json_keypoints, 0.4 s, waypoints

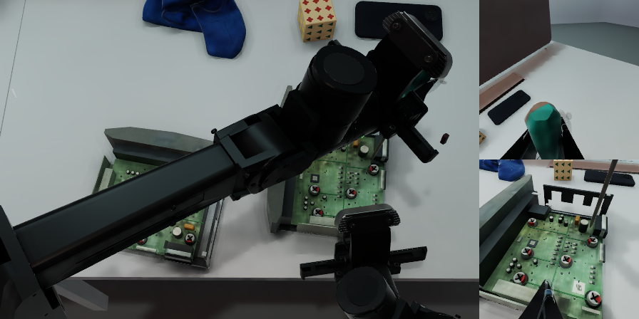R 234 -142 56, 89 13 -44, 14 -99 -1, 0. L 340 -198 285, 53 -79 -31, -83 -56 0, 20. Camera 11 -2 847, 38 2 -93, 0 -100 -2
{"right": {"points": [127.6, -157.4, 108.6, 233.1, -132.2, 56.3, 235.8, -152.0, 56.1]}, "left": {"points": [276.0, -103.9, 322.0, 323.1, -209.6, 284.5, 356.4, -187.2, 284.6]}}

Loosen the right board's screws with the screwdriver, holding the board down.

{"right": {"points": [124.9, -159.8, 102.8, 228.1, -133.7, 46.5, 231.2, -153.4, 46.6]}, "left": {"points": [300.0, -98.1, 310.7, 326.3, -209.6, 273.8, 345.2, -203.3, 273.7]}}
